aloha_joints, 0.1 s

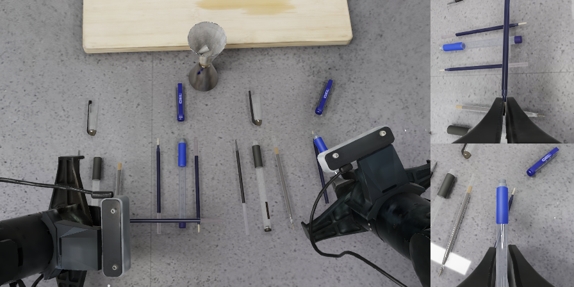R joints 16 76 -50 3 36 -11, 313 -190 65, 49 17 -85, 42 -90 7, 9. L joints -27 80 -49 -33 36 91, 269 84 57, 31 -50 -81, -94 -1 -35, 1. Camera 154 5 718, 30 -6 -95, -2 -100 6
[-0.465, 1.388, -0.851, -0.575, 0.634, 1.580, 0.01, 0.287, 1.319, -0.873, 0.047, 0.631, -0.193, 0.09]

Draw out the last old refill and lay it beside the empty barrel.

[-0.465, 1.389, -0.851, -0.575, 0.634, 1.577, 0.00, 0.303, 1.382, -0.925, -0.109, 0.669, 0.181, 0.00]
